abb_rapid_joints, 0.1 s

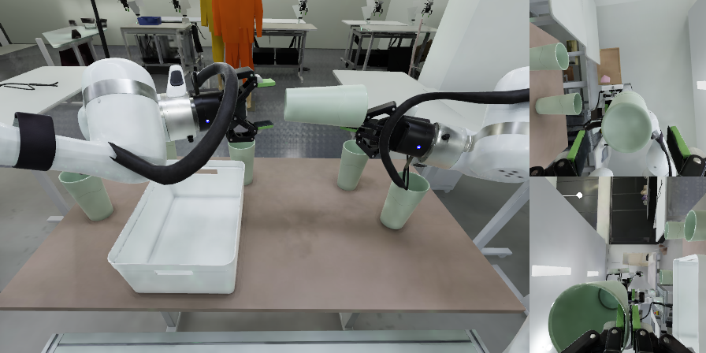R joints 51 -43 -43 -156 95 134 -42, 429 -183 323, 36 93 6, 0 7 -100, 6. L joints -54 -22 18 -139 -122 141 50, 430 -15 366, 33 -94 0, 0 0 100, 83. Camera -79 11 576, 78 -2 -63, -1 -100 2
T_ROB_R: MoveAbsJ [51.1,-43.4,-43.2,-156.4,95.2,133.6,-42.4], vmax, fine, tool0;
T_ROB_R: g_MoveTo 5.5;
T_ROB_L: MoveAbsJ [-54.1,-22.4,17.6,-139.2,-122.4,141.1,49.9], vmax, fine, tool0;
T_ROB_L: g_MoveTo 83.3;

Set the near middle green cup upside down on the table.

T_ROB_R: g_MoveTo 0.1;
T_ROB_L: MoveAbsJ [-54.2,-22.1,17.6,-139.1,-122.5,141.1,49.9], vmax, fine, tool0;
